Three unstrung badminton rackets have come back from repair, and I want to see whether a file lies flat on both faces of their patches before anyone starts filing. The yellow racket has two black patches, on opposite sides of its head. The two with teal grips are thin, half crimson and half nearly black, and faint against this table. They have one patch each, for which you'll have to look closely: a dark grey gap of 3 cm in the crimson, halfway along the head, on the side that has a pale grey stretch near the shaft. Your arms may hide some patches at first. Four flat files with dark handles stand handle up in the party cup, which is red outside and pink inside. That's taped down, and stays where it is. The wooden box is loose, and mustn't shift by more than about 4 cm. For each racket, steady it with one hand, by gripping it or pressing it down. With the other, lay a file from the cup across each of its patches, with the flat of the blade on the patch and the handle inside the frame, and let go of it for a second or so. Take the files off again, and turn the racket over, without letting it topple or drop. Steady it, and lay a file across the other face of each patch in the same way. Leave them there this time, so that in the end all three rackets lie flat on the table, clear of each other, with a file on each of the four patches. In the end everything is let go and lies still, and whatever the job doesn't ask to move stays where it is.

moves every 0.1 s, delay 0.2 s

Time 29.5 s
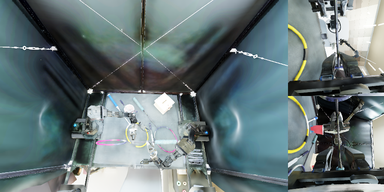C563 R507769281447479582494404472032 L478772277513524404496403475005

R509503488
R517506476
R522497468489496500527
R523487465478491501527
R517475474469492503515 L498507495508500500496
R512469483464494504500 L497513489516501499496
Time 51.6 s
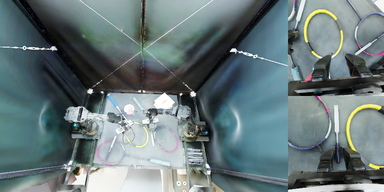C563 R521809314510586450402501483017 L464788307517595473422496438032

R500500499500500500484
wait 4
R501486499
R502474498
R514465491499510501490 L515497498
R524464485499520502490 L530493495
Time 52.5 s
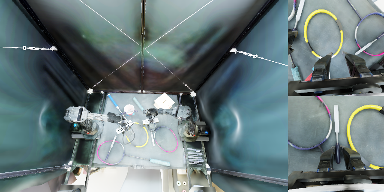C563 R522807313511586450402503482017 L464788307517595473422496438032

R533471480498528503490 L552487491
R538479479497532503490 L565484487
R540486479497534503490 L572483486
R542491478497535502490 L575482487
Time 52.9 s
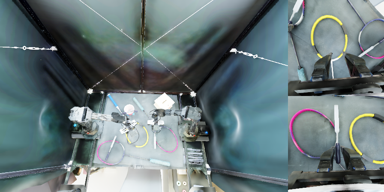C563 R533797305496585447400502509017 L479785306517595473422496437032

R540497479497534502490 L573487501
R540502478497533501490 L571492514
R527513485497524501490 L554503537
R517522490498515501490 L539513559
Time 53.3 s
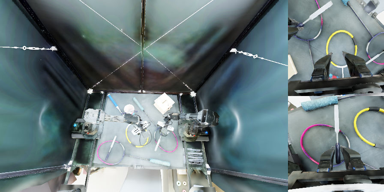C563 R550796297472583452414501551017 L506782306516595472421495439032

R506517497498509500490 L522519571
R502509499499505498490 L513521573
R500503499499503498490 L508523570
R500502499 L506524566
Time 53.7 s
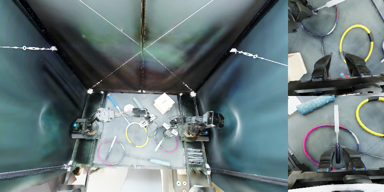C563 R552801295466582454419500559017 L513791330515595473421495438032

L505525550
L505525535
L506514517
L506502505
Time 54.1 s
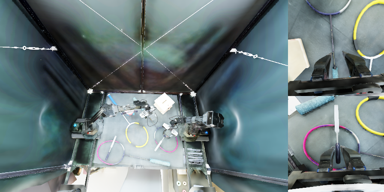C563 R553801295466582454420501560017 L513801347515595473422495437032

L506495500
L506494500
R498499501 L505494499
L505493498
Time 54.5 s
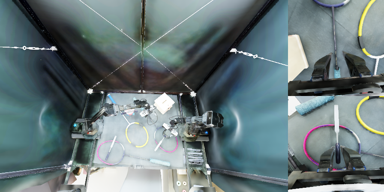C563 R553801295467582454420502560017 L513803349515595473422495438032

L504493499
L504495499
L502495500
L501498498
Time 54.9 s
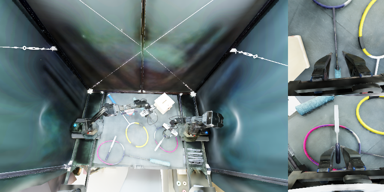C563 R553801295467582454420502560017 L514802349517595473422496438032

L501497500
L500498500
hold
hold
L500498500
L500498499
L501498499
hold
L501498500
hold
hold
L501498500
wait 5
L500502500
L499506501
L499506502
L497509502
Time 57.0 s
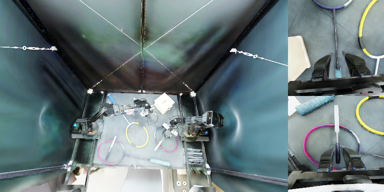C563 R552801295467582454420501560017 L515801349517595473422497438032

L495512502
L494514503
L494516503
L493516503499499503500
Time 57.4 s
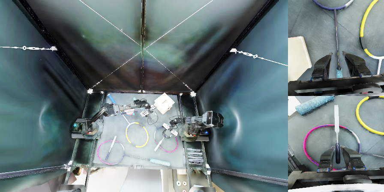C563 R552801295467582454420501560017 L516802349519595474421499439032

L492518503499498503500
L492521502499499503500
L492523502499499504500
L492522503499499504500
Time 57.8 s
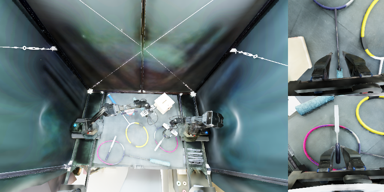C563 R552801295467582454420501560017 L516803349520595474421500438032

L491525502499499504500
L492526502499499504500
L492526502499499504500
L490526502499499504500
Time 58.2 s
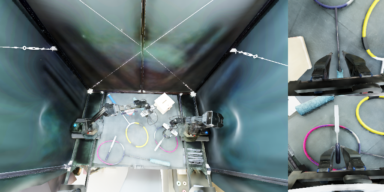C563 R552801295467582454420501560017 L516804350520595474421500438032

L490525502499499504500
L491524501499499504500
L491524501498499504500
L490526502498499505500
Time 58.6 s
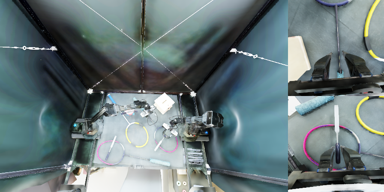C563 R552801295467582454420501560017 L516806350520595475421501438032

L490526501498499505500
L491524501499499504500
L492523502499499504500
L491524501499499504500
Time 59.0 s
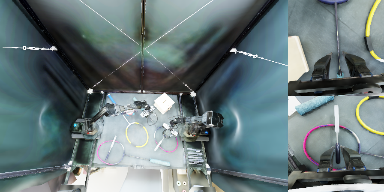C563 R552801295467582454420501560017 L516809350520595474421500438032

L490525502499499504500
L491523501499499504500
L490525501498499504500
L490524501498499504500
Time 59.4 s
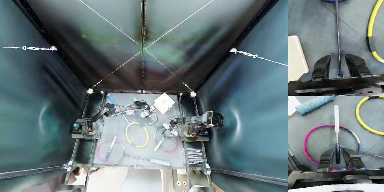C563 R552801295467582454420501560017 L516810350520595475422500438032

L490524502498499504500
L500500500500500500500
L500500500
L499502500
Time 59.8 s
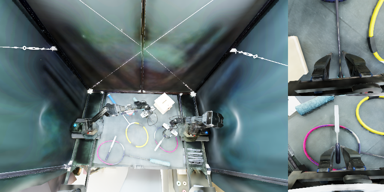C563 R552801295467582454420501560017 L517811350521594474421501438032

L499502501
L499501501500500500468
L499499501500499500468
L499499500500500501482
L500499501500500500495
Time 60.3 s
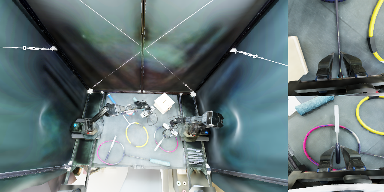C563 R552801295467582454420501560017 L517811350521594474421501438006

L499499501500500500495
L500500500500500500495
hold
hold
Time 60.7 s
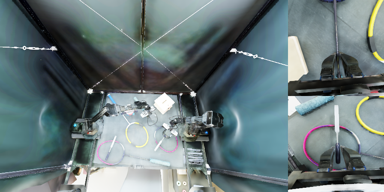C563 R552801295467582454420501560017 L517811349520594474421500439006

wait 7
R502507502
R504515505502500498490
R506516505
R507514502
R505513501
R505514500
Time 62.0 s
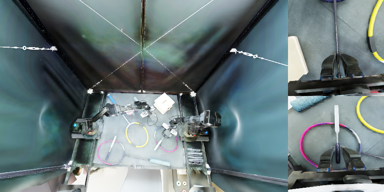C563 R552805296467583455420501560017 L517811349520594474421500439006

R506510500
R505505500
R505504500
R505503499
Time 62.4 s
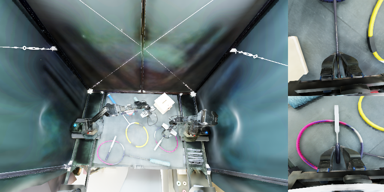C563 R552807297467583455420501560017 L517811349520594474421500439006

R506503500
R505503500
R504502500500500499522
R502501500500500500522
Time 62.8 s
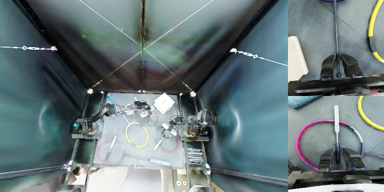C563 R552808297467583455421501561017 L517811350521594474421500439006

R501500499500500500517
hold
hold
hold
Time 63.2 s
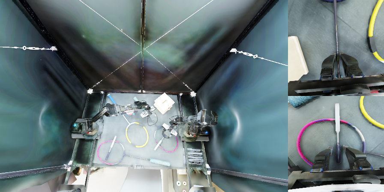C563 R554808296468584455420502561038 L517811350521594474421500439006

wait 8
R500500500504500497500
R500500501509500493500
R499499501513499492500
R497498502514498493500
R496498503510497497463
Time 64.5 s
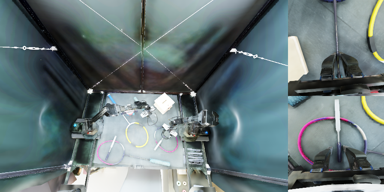C563 R555809296476590464423505564038 L517811349520594474421500439006

R495498503506496500463
R495498502502498501477
R496498501501499501484
R495498501501500501484
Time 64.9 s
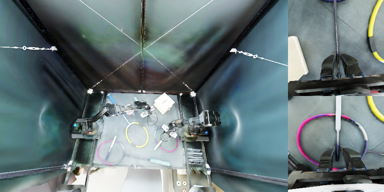C563 R555809296479593469422503562017 L517811349520594474421500439006

R495498501501499501484
R496498501
R498499501
hold
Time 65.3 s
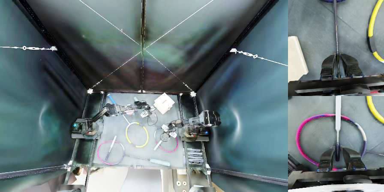C563 R554809297479593470421502561017 L517811349520594474421500439006

hold
R500485502500502503490
R499470504500503506490
R501456513501511514490
R504450523502519519490
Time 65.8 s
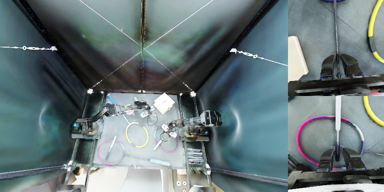C563 R553801297472591470423497564017 L517811349520594474421500439006

R506451531502525521490
R507454534502527521490
R507456536501528520490
R508458538500529519490
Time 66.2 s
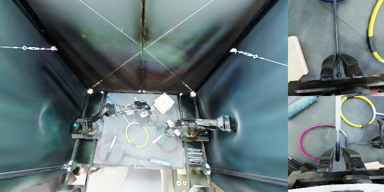C563 R553784306445582483444480581017 L517811349521594474421500439006

R508458542499531516490
R508459545497533513490
R507463549495534509490
R507466553494534506490
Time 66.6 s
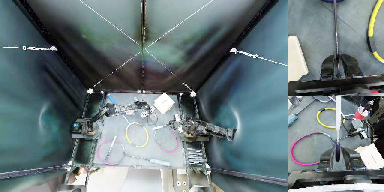C563 R556769320427568507483473595017 L517811349521594474421500439006

R507477556491534500490
R508486557489534496490
R508499555486532492490
R507508553484530490490
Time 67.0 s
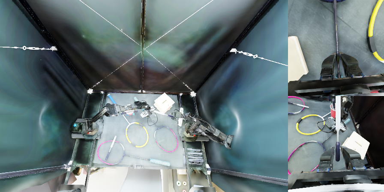C563 R559760339433568530525483595017 L517811349521594474421500439006

R508518553483529489490
R508524552483529488490
R508531548483527487490
R507534544483526487490
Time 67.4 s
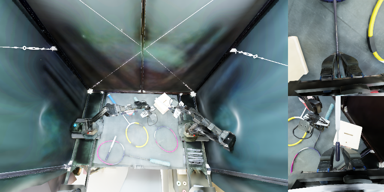C563 R562766357455583534558497582017 L517811349521594474421500439006

R505533530486517489490
R504531517489509491490
R501524508494503495490
R500519506498501498490
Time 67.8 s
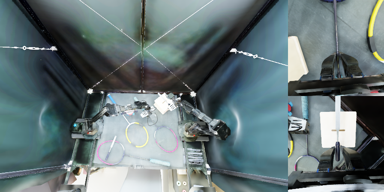C563 R564778367475593525575502567017 L517811349521594474421500439006

R500510505
R502506503
R503504501 L500484498
R502504501 L500468496
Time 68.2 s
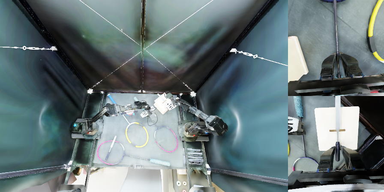C563 R563781369476594524575502566017 L516811349520594474421500439006

R503504501 L502446487
R502504500 L505433477
R502503501500501499517 L507428466
R501502500500501499517 L507429459
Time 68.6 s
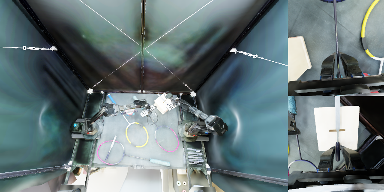C563 R563782369477594524575502566017 L516797347520594474422499437006

R502503499499500499514 L507430459509499494495
L507430461517496488495
R499486499 L506435463524494482495
R498471498 L505444466528494480495
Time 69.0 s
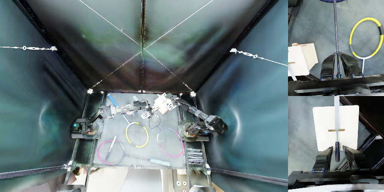C563 R564782369477594524575501566033 L519768333530595487425515435006

R485459493491495506506 L503450471530494480495
R472455487481491512506 L502451474531493480495
R463458482474489516500 L498451476531493480495
R460463480472488517500 L495448477532493480495
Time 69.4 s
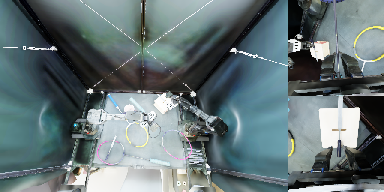C563 R559771365470595507569517570038 L520748323552583523441553439006

R458465477471487517500 L481457492533493480495
R457465476471486517500 L468468505533493481495
R457467475471486517500 L460486522533493481495
R457467475471486517500 L458501531534493481495
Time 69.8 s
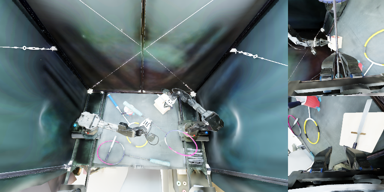C563 R545762357455583468552554567038 L511733320564554555465584458006

R457466476471486517500 L458511534534493481495
R457466474471485517500 L458515533535494482495
R457465471471484518500 L464514526531495485495
R457465471471484518500 L471511520526496488495
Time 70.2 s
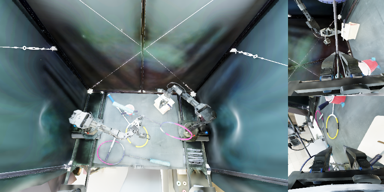C563 R533754351449560439534580550038 L496734331565519574489598485006

R458465470472484518500 L484509512517498494495
R460466470472484518500 L495511505510500500495
R467470470477486516500 L500511501505501502495
R473476471482489514500 L501511500503501502495
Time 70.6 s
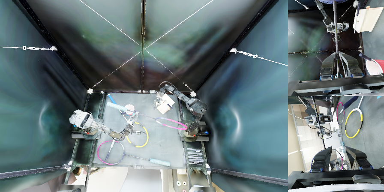C563 R517745341454520413509598518038 L488734336562496578502600504006

R484482480491493510500 L501510500503500502495
R493486489497496506500 L502511500503500502495
R498488495500498504500 L502508500503500502495
R500489497500499504500 L500505501
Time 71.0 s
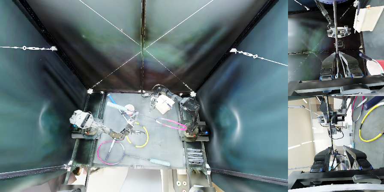C563 R511742336459506409501600506038 L489736336563495578500600506006

R500490497500499504500 L500502500
R500490497501498504500 L500502501
R501492497501498503500
R501494497
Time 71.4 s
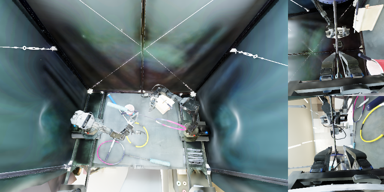C563 R511741336459505409499600506038 L489737336563494578500600508006

R500496497
R500496498
R500496498
R501497499
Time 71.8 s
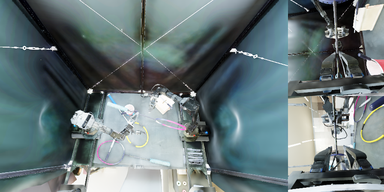C563 R511740335460505409498600506038 L489737336563494578500600508006

R500498500
hold
hold
hold
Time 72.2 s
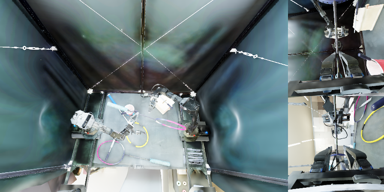C563 R511740335460505409498600506038 L489737336563494578500600508006

hold
R495500488501499501500
R489500477501497502500
R487501472501497501500
R489503473
R492504480
R494504485
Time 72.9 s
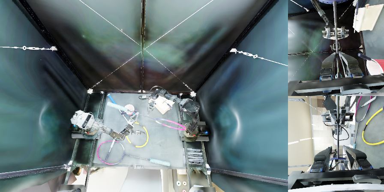C563 R507739326463506407495600508038 L489737336563494578500600508006

R497503491
R499504496
R500503499
R500502500
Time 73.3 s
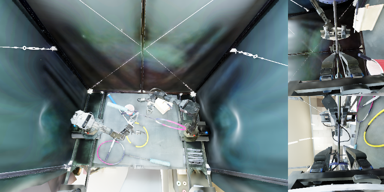C563 R506739323463506407495600508038 L489737336563494578500600508006

R501503500
R501503500
R501502500500501500462
R501501500500501500462
R500501500500500500477
hold
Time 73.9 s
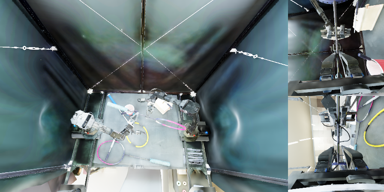C563 R506740323462506408496600508005 L489737336563494578500600508006

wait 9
L500499500500500500527
L501501500500500500527
L500499500500500499519
hold
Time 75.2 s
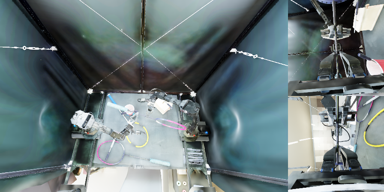C563 R506740323463506407495600508005 L489737336562495578500600507030

R499502501
hold
hold
hold
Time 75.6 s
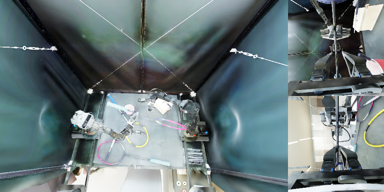C563 R506740323462506407495600508005 L489737336563494578500600508031

hold
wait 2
L491501487
L481504475
L472507477489493500506
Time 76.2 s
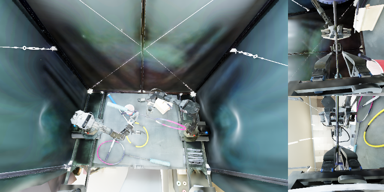C563 R506740323462506408495600508005 L487737335562494579500600508031

L468509485477486498506
R506497506506504496496 L471507499471480496500
R511495512511508493496 L476504504469479495500
R518497519518512488496 L480504506468479496500
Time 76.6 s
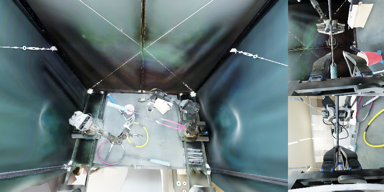C563 R506741323462508408498600509005 L477742331550510586501599488037

R522503523521515483496 L482503508467478496500
R521520520522516478496 L482503512468478496500
R518532516521515475496 L484504513468478495500
R515543513522514474496 L485503513468478495500
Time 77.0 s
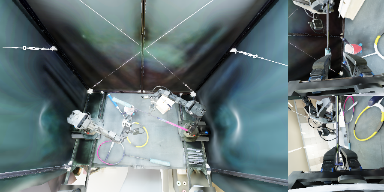C563 R512743330453536419521593529005 L470746333527542586511588453037

R513548511522512474496 L486504512468478495500
R511552507524510475496 L487503512468478495500
R511553506525509475496 L487503512468478495500
R511556507528507477496 L488501512468479494500
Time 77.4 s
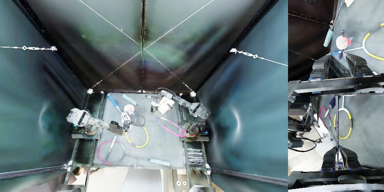C563 R516760335459569440556571543005 L463751337506572569531565430037

R511559508530505479496 L489501511468479493500
R511562510532503482496 L490501511468479493500
R511567511533501483496 L491501511468479493500
R510570510531497485496 L491502511469479493500
